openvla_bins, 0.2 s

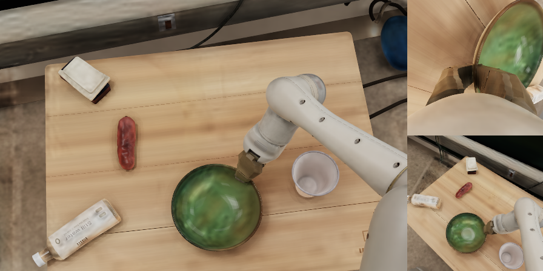R 88 99 1335, -37 70 61, -51 40 -76, 10. Camera 1334, 0 -35 -94

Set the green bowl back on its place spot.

127 129 129 128 128 128 71
